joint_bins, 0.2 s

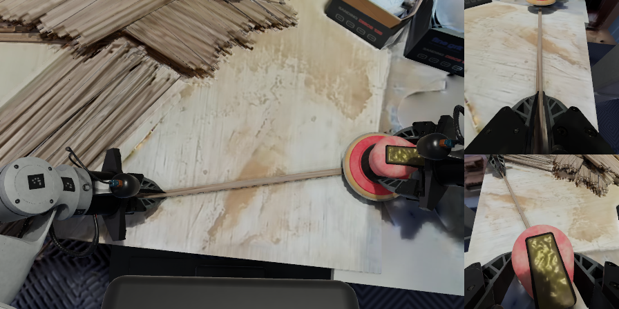R joints -126 -37 110 -114 6 14 70, 271 -251 69, 18 59 -79, 96 -30 -1, 64. L joints 124 -55 -92 -121 15 14 -68, 210 126 11, 10 -64 -76, -99 -16 0, 11. Camera 110 -3 815, 21 1 -98, 3 -100 0

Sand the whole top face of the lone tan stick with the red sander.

159 145 92 136 128 107 140 72 128 128 128 128 128 128 128 0
